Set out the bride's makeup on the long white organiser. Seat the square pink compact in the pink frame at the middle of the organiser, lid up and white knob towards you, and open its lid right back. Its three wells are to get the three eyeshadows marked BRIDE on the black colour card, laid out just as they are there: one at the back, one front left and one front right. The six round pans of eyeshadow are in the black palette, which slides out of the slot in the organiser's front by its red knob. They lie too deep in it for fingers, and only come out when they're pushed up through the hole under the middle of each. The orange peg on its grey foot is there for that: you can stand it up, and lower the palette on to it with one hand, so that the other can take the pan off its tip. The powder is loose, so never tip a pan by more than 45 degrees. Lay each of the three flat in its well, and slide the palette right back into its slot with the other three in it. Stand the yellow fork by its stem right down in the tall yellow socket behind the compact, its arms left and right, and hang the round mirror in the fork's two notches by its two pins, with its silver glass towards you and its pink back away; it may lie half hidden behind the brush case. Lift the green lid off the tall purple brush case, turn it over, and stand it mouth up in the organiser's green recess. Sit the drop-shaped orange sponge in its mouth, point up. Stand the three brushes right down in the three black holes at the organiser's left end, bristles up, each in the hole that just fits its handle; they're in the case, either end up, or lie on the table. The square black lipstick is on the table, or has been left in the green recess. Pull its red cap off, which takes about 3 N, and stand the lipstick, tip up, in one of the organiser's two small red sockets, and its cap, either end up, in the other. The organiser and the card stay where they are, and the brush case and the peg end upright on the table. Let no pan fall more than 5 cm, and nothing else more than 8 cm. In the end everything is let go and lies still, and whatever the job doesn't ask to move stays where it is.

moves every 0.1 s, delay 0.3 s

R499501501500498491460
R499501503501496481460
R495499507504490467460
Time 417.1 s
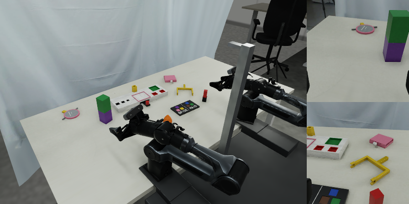C533 R585637508432526569572505569100 L467641423423528558560499580100

R492496510508485457472
R488495516512480451485
R485496521514477449495
R480500526514474448500
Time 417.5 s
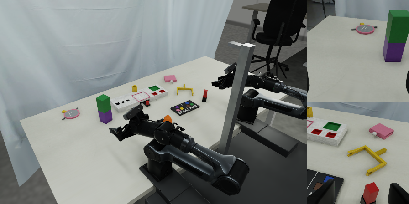C533 R585638509436541565567489573049 L467641423423528558560499580100

R476503529514472448500
R472507532514470448500
R469510534514469449500
R464516535514468449500
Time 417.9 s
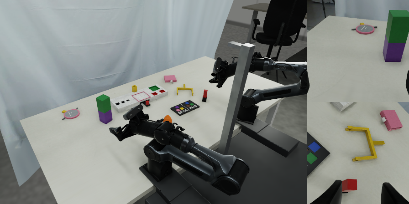C533 R579637516452566557528450582039 L467641423423528558560499580100

R461521536514467450500
R457528536514466450500
R456532536514466451500
R453538534514465452500
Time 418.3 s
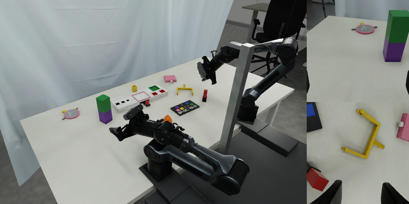C533 R568641527475580555466440573039 L467641423423528558560499580100

R452543533514465452500
R458542528513468459500
R463540524511472466500
R476528519508481478500
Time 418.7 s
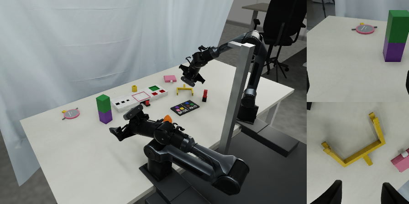C533 R552653538497580560416466542039 L467641423423528558560499580100

R486518516505488486500
R494508510503494493500
R496502506502497496500
R498500503
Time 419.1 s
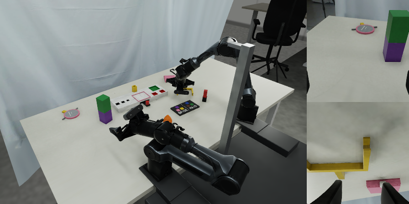C533 R541667545505574568401495513039 L467641423423528558560499580100

R499500503
R500500502
R500500502
hold
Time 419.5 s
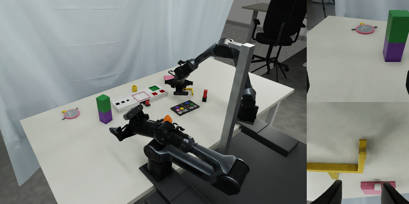C533 R540668546505573568400499509039 L467641423423528558560499580100

hold
hold
hold
hold
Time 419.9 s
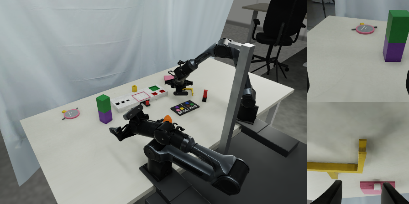C533 R540668547505572569400499508039 L467641423423528558560499580100

hold
R498509505
R497517511499498500500
R499523517
R501524521
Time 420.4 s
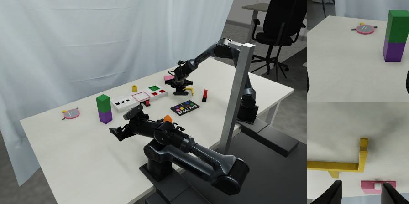C533 R540668547506572569400500508039 L467641423423528558560499580100

R500519520499501502500
R500514516
R499510512
R500508510
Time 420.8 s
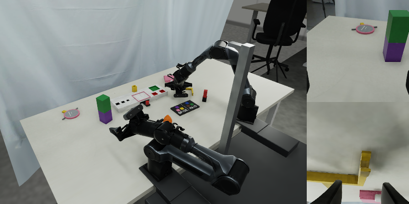C533 R540675552506572569400503507039 L467641423423528558560499580100

R499505506
R499503503
R499503501
R499503500
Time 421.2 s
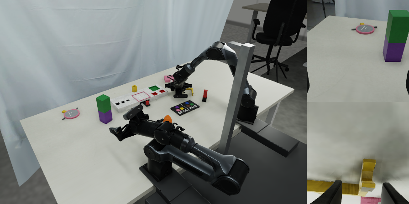C533 R541678556507572569400503507039 L467641423423528558560499580100

R499503500
R499503500
R499503500499501502462
R499502500499501501462
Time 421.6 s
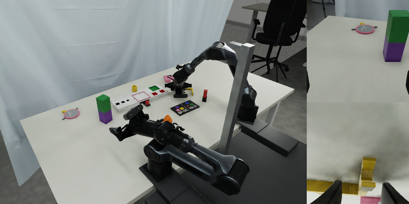C533 R541678557507572570400502507039 L467641423423528558560499580100

R501502499500500500477
R501502499500500500493
R501502499500501500493
R501502499499500500493
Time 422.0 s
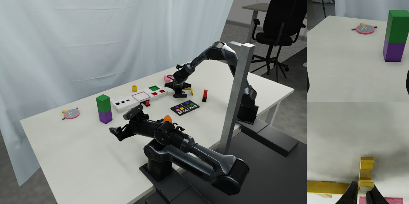C533 R540678557505572569400500507008 L467641423423528558560499580100

R501502499
R501502499
R501502499
R501502499
R501502499
hold
R501501499
hold
R502501500
R502484500501502501493 L499495502503498493500
R501468501502503503493 L497489505507497485500
R496450497502512514493 L492478511515492474500
R490433495504521524493 L487470517522488466500
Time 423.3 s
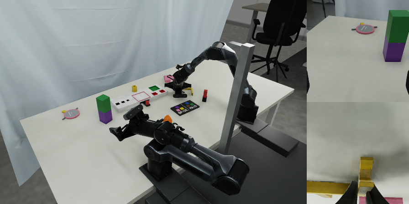C533 R540678557505572569400500507008 L467641423424529558560499580100

R483429494504530535493 L479468523527484460500
R477431492503535542493 L474470528530481457500
R470438489501537545493 L466475533530479456500
R467443489499537546493 L461480536529477456500
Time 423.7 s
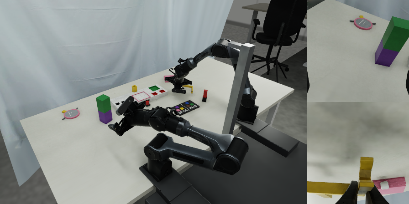C533 R540667556504573568404485522008 L464634426429542556548471583100

R464448489496537547493 L455487539528476457500
R461451490495536547493 L452493541528475457500
R457454490492536548493 L447502543527473457500
R454458491491536548493 L444508544527473457500
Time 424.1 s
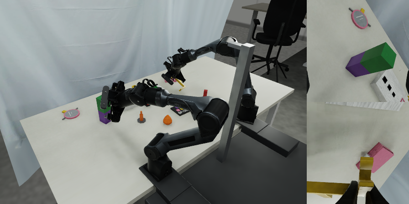C533 R530652553497574568437446556008 L452626437440557556504432574100

R450466492488535547493 L441518543526472458500
R447472492487534546493 L441522542525472459500
R443478492485533545493 L442530541523472460500
R440482493483533546493 L444536539522473461500
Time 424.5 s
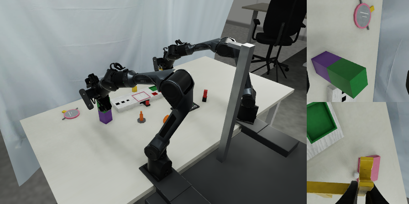C533 R516641551485574565498434575008 L434628451453568556448427545100

R440489494482531544493 L447543537520474464500
R442495495482529543493 L449547535519475466500
R455501496485523533493 L454551534517476468500
R466505496489517526493 L457552532516477470500
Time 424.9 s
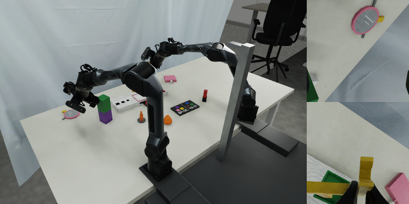C533 R498638551472574561555461573008 L414640465465572560412452507100

R480503496494509516493 L466546530513481477500
R489500495498505509493 L474540528511485482500
R493494495500501505493 L484525523507491489500
R495492495501500503493 L491514520505495494500
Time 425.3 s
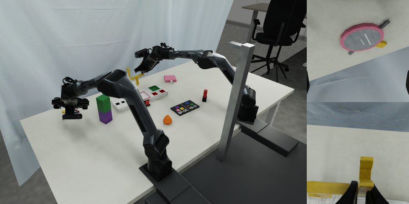C533 R485644551464573558581494558008 L397659475473573563404485475100

R496491496 L498503515503499498500
R496491496 L500498510
R496491496 L500496506
R497491496 L500496505
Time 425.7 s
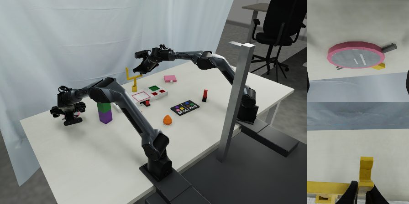C533 R484646551462572558584500555008 L392670481475572565406500465100

R497491496 L501497504
R498492497 L501497504
R499493500 L501497504
R500493501 L501498503
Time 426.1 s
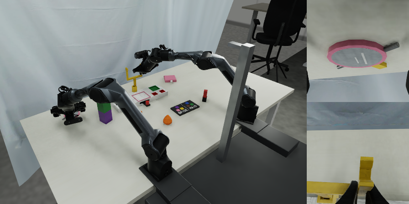C533 R483646550462572558583500555008 L392669482475572565406500465100

R500494501 L500499502
R500494501
R500495501
R500495501
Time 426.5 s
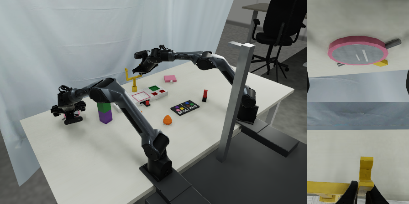C533 R483645550462572558583499556008 L392669483475571566406500465100

R500495500
R500497500
hold
hold
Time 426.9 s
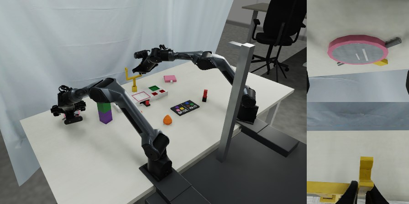C533 R483645550461572558583500556008 L392669483475571566406500465100

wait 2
R500504500
R500507500
R500507500
R500509500
R499510499
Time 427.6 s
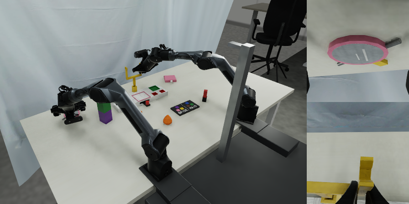C533 R483644550461571558583500555008 L392669483475571566406500465100

R499511499
R499511499
R499510499
R499508499
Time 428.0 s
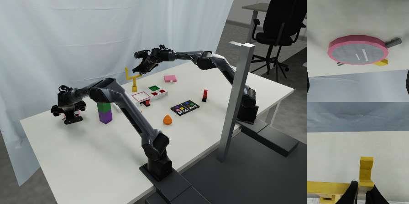C533 R483645550461571559584500555008 L392669483475571566406500465100

R500507499
R500507499
R500507499
R500506500
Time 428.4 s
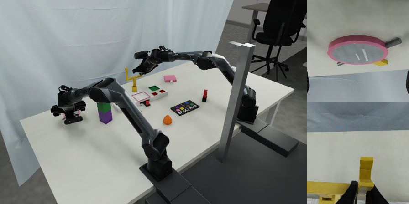C533 R483646550461571559584500555008 L392669483475571566406500465100

R500506500
R500506500
R500505499
R500505500
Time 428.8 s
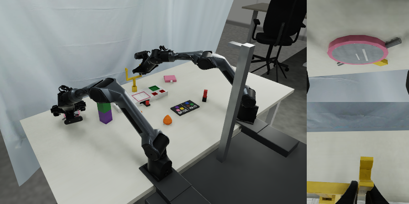C533 R483646550461571559583501555008 L392669483475571566406500465100

R500505500
R500504500
R500504500
R500504500
R500504500
R500503499
R500503499
R500503500
R501503500
R500503500
R500500500
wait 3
R500493500
R500486499
R501486499
R501483499
R501483500
R501483500
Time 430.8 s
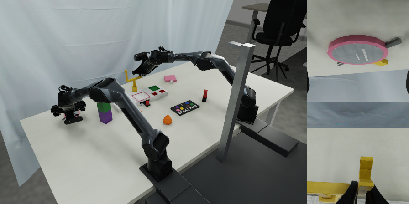C533 R482648549461572558583499556008 L392669483475571566406500465100

R501483500
R501486499
R501488500
R500490500
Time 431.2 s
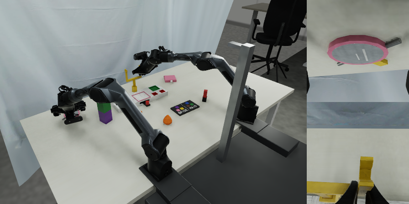C533 R482647549462572558583499556008 L392669483475571566406500465100

R499493500
R499497500
hold
hold
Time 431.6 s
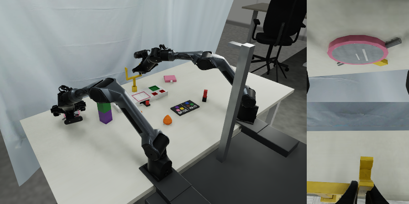C533 R483644549461572558583499556008 L392669483475571566406500465100

hold
R500503500
R499506500
R499506500
R499508500
R499509500
R499510500
R499509501
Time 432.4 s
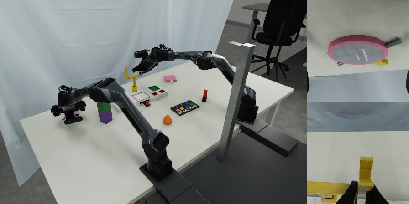C533 R483644549461571558583500555008 L392669483475571566406500465100

R499507501
R499505501
R499504501
R499504501
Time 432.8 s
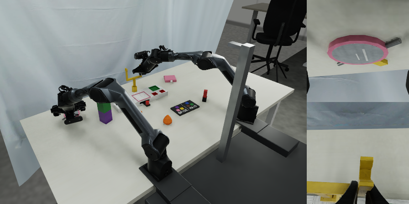C533 R483646549461572558583501555008 L392669483475571566406500465100

R499504502
R499503502
R499504501
R500504500
R500504500
R500503500
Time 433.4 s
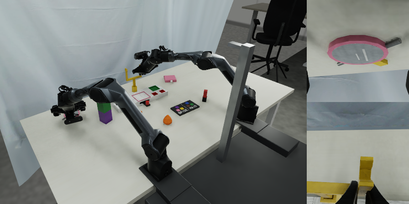C533 R482646549461571558583500555008 L392669483475571566406500465100

hold
hold
R500504500
R500506501
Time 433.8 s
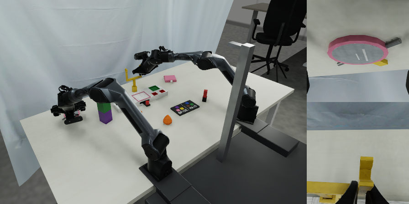C533 R483647550461571559583500555008 L392669483475571566406500465100

R500509501499499500493
R500511500
R499509500
R499508500
R499509500
R499508500
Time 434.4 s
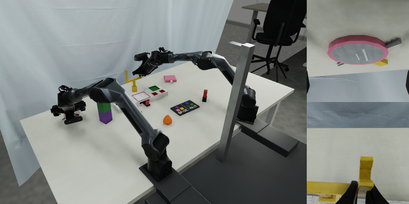C533 R482649549460571558583500556008 L392669483475571566406500465100

R499506500
R499504499
R500503499
R500503499
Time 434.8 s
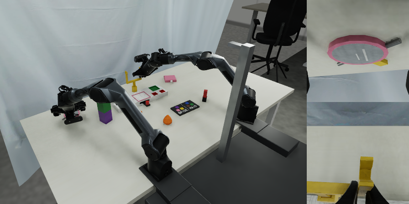C533 R482651549460571558583500556008 L392669483475571566406500465100

R500503499
R500502499
R500502499
R500502499
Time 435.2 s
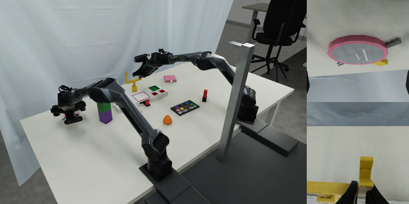C533 R482651550460571558583500556008 L392669483475571566406500465100

R500502499
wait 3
R500500500500500500514 L497509505500499500500
R500498501500500500514 L493518510
R500498501500500500511 L492524515
R501497501 L492525518
R507487496 L493519517
R513478490 L494512515
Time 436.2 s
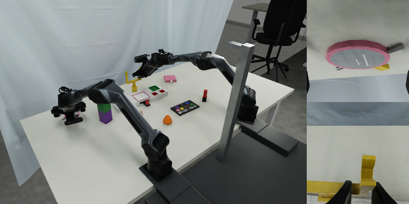C533 R482651549460571557582501557020 L391672485476571566406501465100

R513474487 L495507511
R509472487 L496506509
R505478492 L498506505
R504485497 L499506502
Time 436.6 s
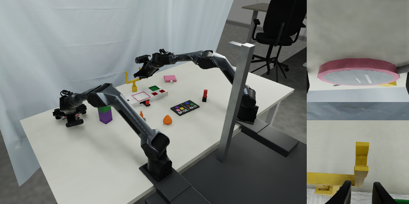C533 R485651548461573557582500557021 L389679490476571566406501465100

R504488502 L500506499
R504489503 L501506499
R504489503 L501506499
R504488503 L501506499
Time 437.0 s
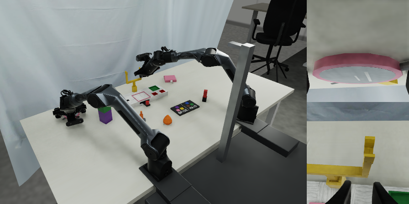C533 R485647544459572556582502557021 L388679492475570567407501464100

R504490503 L501506498499500500471
R502493502 L501505498499500500471
R501496501 L501505498499501500483
R500497501 L502505498499501500488
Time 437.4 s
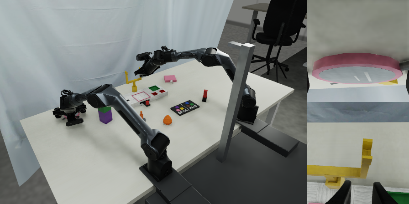C533 R485646544460572557582501557021 L388679492475570566407500464094

R499497501 L501505498499500500488
R499498500 L501505498499500500488
R499498500 L501505498
L501504499
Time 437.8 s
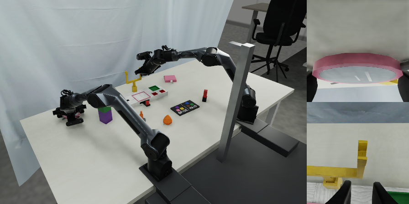C533 R486645545460571558583500556021 L388679492474570566407500464083

L501504499
L501505499
L501504499
L501504499
L501504499
L501504499
R508491498495505504517 L502484500500501501490
R517481497490511508517 L503464502501502502490
R532470492480521516509 L511443508501506504490
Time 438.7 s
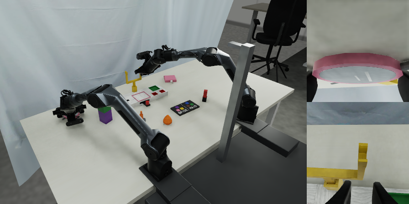C533 R486644545460571558583501556021 L388679492474570566407500464083

R543465490473529521500 L517422515502509506490
R551466487467535525500 L530409525503514508490
R553468484464538526500 L538407530503516510490
R546478484466535524500 L548413532502519512490
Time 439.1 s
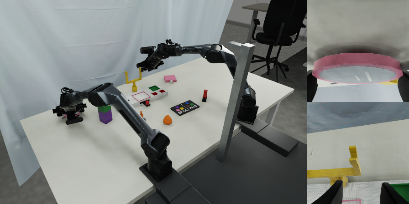C533 R491635542459573555588516544037 L390674492475572565406498467083

R538486485469532521500 L554419532501521513490
R524499491477523514500 L561427531501524514490
R514508496483517509500 L565431530501526515490
R507512499490510504500 L569439529502528516490
